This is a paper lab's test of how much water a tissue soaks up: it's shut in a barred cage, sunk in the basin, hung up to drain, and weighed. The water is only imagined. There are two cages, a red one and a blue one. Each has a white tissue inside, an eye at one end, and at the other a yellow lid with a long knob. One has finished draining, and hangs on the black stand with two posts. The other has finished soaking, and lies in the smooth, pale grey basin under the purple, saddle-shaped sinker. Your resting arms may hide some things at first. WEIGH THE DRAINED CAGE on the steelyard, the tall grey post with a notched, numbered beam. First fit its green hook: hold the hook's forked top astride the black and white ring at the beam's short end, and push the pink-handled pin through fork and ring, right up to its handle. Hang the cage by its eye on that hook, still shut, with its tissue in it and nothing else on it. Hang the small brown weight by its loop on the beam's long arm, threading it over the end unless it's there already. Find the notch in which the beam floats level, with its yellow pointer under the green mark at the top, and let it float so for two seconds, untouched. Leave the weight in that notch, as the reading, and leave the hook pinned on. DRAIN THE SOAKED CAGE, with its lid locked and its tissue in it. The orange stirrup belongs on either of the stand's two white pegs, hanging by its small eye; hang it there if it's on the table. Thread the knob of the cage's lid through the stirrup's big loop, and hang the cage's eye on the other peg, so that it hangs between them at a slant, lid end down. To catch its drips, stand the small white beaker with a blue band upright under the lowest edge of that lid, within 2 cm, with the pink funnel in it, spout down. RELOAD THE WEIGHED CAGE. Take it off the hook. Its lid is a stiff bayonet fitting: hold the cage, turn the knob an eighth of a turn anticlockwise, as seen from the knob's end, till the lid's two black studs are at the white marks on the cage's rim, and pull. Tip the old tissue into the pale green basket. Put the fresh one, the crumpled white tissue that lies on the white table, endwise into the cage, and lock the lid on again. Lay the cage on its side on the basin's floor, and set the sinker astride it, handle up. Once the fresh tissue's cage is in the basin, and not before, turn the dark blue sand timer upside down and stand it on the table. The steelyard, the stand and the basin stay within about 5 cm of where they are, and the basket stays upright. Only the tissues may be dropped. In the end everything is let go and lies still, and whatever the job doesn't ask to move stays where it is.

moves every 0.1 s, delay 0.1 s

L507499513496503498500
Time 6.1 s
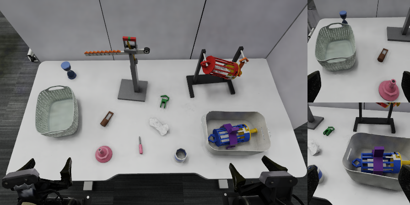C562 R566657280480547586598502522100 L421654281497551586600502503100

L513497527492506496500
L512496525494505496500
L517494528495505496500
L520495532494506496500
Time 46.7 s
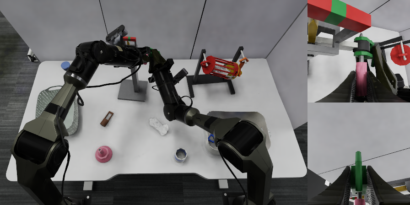C562 R496643375467477592453588506017 L490641365557569545579440492012

L503501507
L503501504
L503501502
L502500501
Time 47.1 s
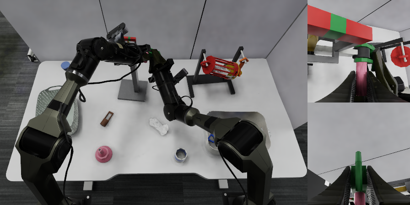C562 R496643375467477592453588505017 L490642366557569544579440492012

L502500501
L502500501
L503500502
L503500501
L502500501
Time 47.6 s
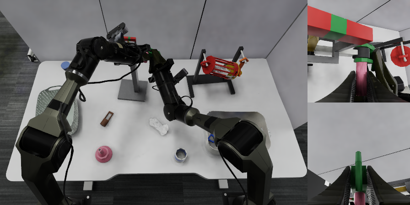C562 R496643375467477592453588505017 L490642366558569543579439492012

L502500502
L501500502
hold
hold
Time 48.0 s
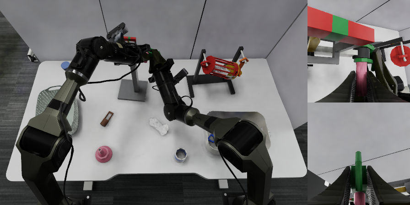C562 R496644375467477592453588505017 L490642366558569543579439492012

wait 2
L500499501500499500515
L500499501500499500515
L500499501500499500511
L500499496
L499498495
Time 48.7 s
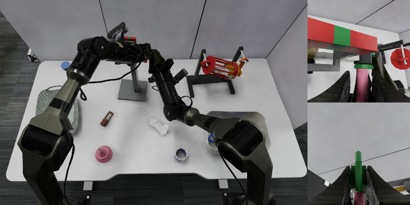C562 R496643375467477592453588505017 L490642368558568545579439492025

L499498496
L500499496
L500499496
R501500500500500500523 L500498496
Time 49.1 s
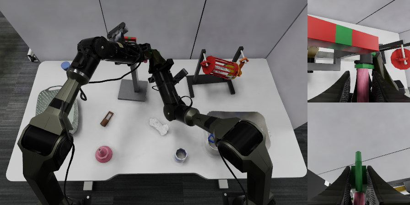C562 R496643375467477592453588505017 L490643368558569544579439493025

R501500500500500500523 L500498497
R501500500500500500517 L500498498
hold
hold
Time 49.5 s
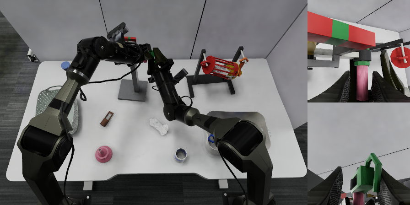C562 R496643375467477592453588505039 L490642367558569544579439492025

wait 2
R504505489
R508510478
R512513471501500494500
R514514469502500489500
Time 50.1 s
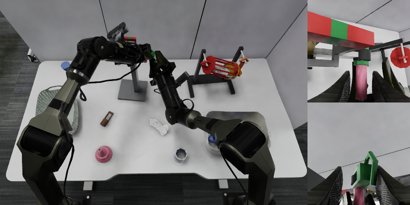C562 R499646369467478592456589506039 L490642367558569544579439492025

R515510479503500483500 L495496490
R515505487505500478500 L489492480
R514503494505500477500 L480496473499503503500
R514504498504500477500 L472502472499504506500
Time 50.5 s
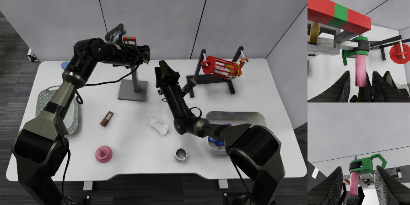C562 R503646363462479590472596511039 L488639361558569543579440492025

R510507499502500481500 L473507477499505506500
R509509499501500482500 L471514479498506508500
R509509499501500483500 L469520480498508510500
R510509499501500482500 L466524479497509512500
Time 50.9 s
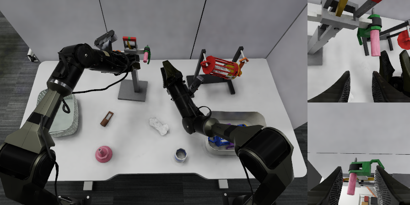C562 R507647363458482589491598515039 L479642353554575539584446487025

R507508500500500487500 L475518486498506509500
R507508499500500486500 L477523488497506509500
R509509499500501485500 L476530489496507511500
R510509499501501482500 L474537486495509513500
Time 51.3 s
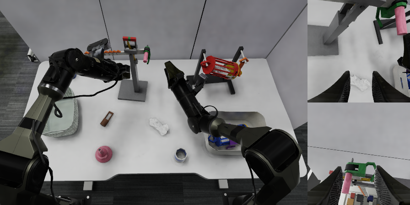C562 R509647362455486588505598518039 L471648348549581533587455482025

R508509500500501487500 L480529490496506510500
R508509500500500486500 L482530492496506509509
R509509499500500485500 L481534492496507510509
R511509499501500483500 L478541491495508512500
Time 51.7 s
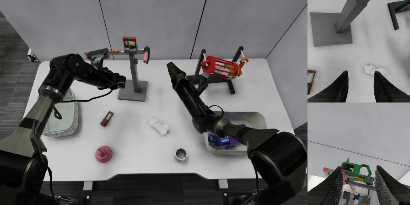C562 R512647362453491588521595521039 L464658344540588525591465476034

R508508499500500487500 L483533493496506509500
R508508499500501486500 L483535494495505510505
R509509499500501485500 L481540494494506511505
R511509499501501483500 L478547494494507512500
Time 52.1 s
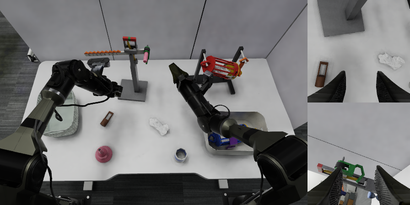C562 R514648361452494588532592524039 L460666341533592519592473472038

R509509500500500487500 L483538496495506509500
R509509499500500486500 L483537496496506509500
R509509499500500485500 L481540495495506511500
R511509499501501483500 L478546493494507512500
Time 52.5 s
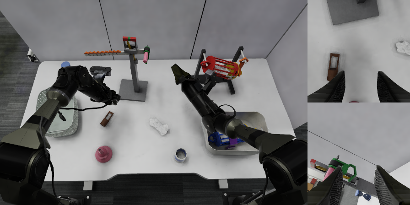C562 R517648361451499587546584527039 L453678338522597512592483466038

R509509499500501487500 L483537495495505509500
R509509499500501486500 L483537494495506510509
R510509499500501485500 L481539493495506511509
R512509499501500483500 L478545491494507512500
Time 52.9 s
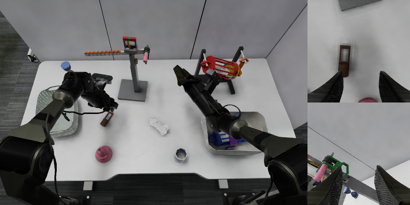C562 R519649360451503587556577529039 L449687337514599507592490462046

R509509499500500487500 L484536493495506509500
R511510498501501484500 L485535493495506509500
R514510498502501479500 L485536493495507509500
R517510498502501475500 L489529493496505507500
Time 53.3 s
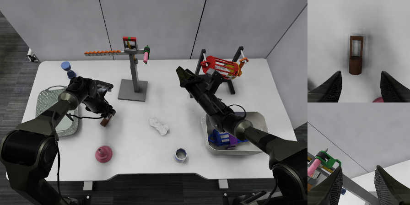C562 R523649359452508587568566532039 L443696334504600502590497457046

R519510498502501473500 L493520495497504504500
R519511497502501473500 L497511497498502502500
R519512497503501473500 L499509498
R519512497503500473500 L499509497
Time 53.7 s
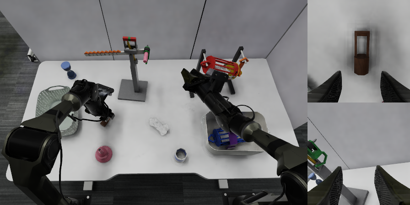C562 R528650359455516588584542535039 L442699334501600501589500455046

R519511497502500473500 L499509497
R519511497502501473500 L499507498
R519511497502501473500 L499505498
R519511498503501473500 L499502499
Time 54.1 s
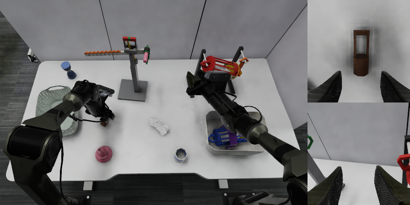C562 R533651357460523588591513538039 L442701333500600499589500454046

R521511499502502475500
R521512500502502475508
R521513501502502475508
R521513501502501475510
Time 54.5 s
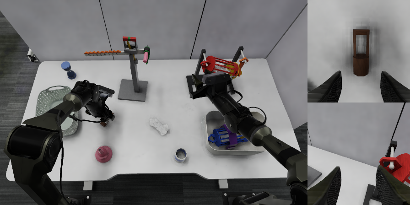C562 R539653358468528590590480538047 L442701333500600499589500454046

R522513502502501475506
R522513503502502476510
R521514503502502475508
R521514504502502476513
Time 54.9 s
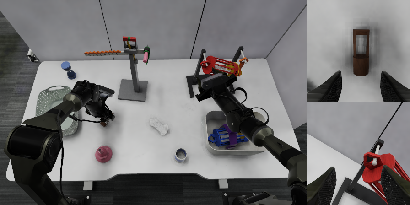C562 R545655358475530592582456537058 L442701333500600499589500454046

R521515506502501476509
R522515507502501476513
R521517508502502476510
R515515506500502484505
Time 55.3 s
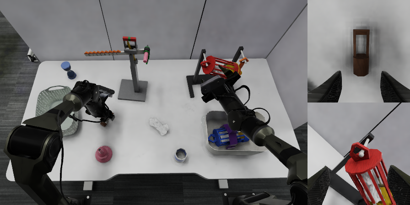C562 R551657360483531594566433534076 L442701333500600499589500454046

R514515505500502486510
R514514505500502488510
R513514505500502487505
R511513504500502490500
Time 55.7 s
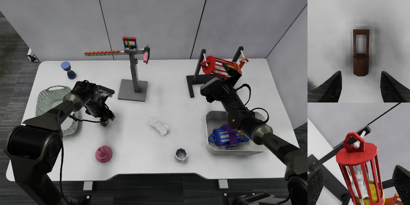C562 R554658362488530595553421531085 L442701333500600499589500454046

R510513503499502491508
R510513503499502492508
R511513503499501491500
R512514504499502491500
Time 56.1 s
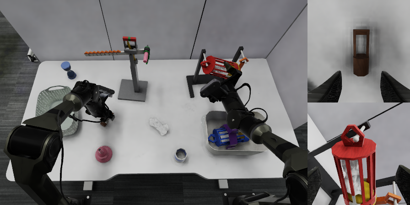C562 R557659363491528595544415529093 L442701333500600499589500454046

R509513503499502494500
R505511502498501496500
R504510501
R503510500
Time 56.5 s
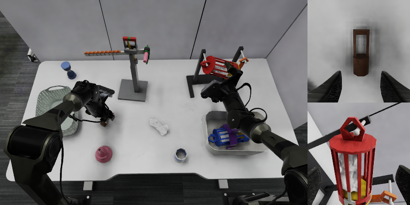C562 R558660363493528596539412528093 L442701333500600499589500454046

R503510500497501501500
R503510500497501501500
R502509500
R501507500
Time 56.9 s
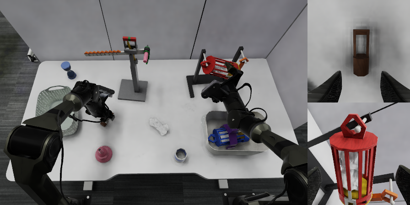C562 R559661363494529596539413529093 L442701333500600499589500454046

R500505500
R500503500
hold
hold
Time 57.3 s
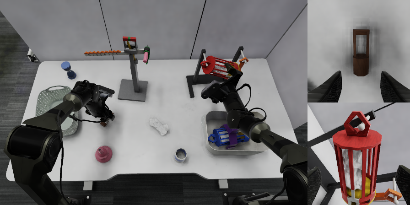C562 R559662363494530595540413530093 L442701333500600499589500454046

hold
R499503509
R499505519501500500500
R498505527
R497500528503499500500
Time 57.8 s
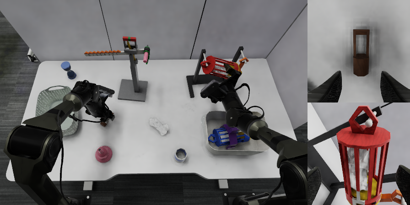C562 R559667368494533594540414532093 L442701333500600499589500454046

R498495523504499500500
R498493520505499500500
R498492518505499500500
R498492517504500500500
